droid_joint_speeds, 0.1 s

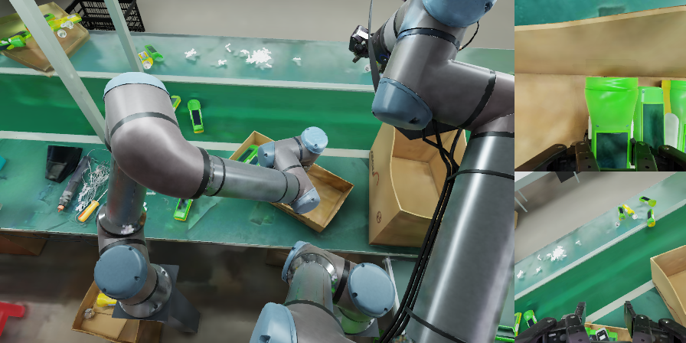R joints 69 -125 99 -103 -77 -165, 397 -249 553, 65 1 -76, -38 -87 -33, 49. L joints 25 -65 106 -123 -80 -34, 396 -111 32, 11 18 -98, 50 84 21, 40. Camera -176 -35 936, 57 3 -82, 7 -100 1

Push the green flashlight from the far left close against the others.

[0.00, 0.00, 0.00, 0.00, 0.00, 0.00, 0.44, 0.02, 0.01, 0.00, -0.01, 0.00, 0.02, 1.00]
